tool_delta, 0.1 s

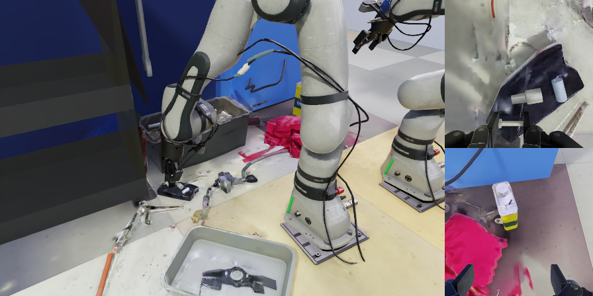R 563 341 1244, -19 88 43, 89 -2 45, 89. L -185 683 833, -15 99 -9, 50 0 -87, 32. Camera 724, 0 54 84, 100 0 0

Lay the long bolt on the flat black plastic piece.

L500500500500500500512
